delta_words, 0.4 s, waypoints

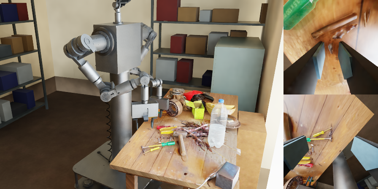R 17 695 1358, 0 100 0, -98 0 -18, 82. L 138 866 1882, 1 100 0, 89 -1 -46, 23. Base. Camera 879, 0 34 94, 100 0 0

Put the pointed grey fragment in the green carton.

R right 0 L left 3 near 3 tipaway 0 close 11 B500500500
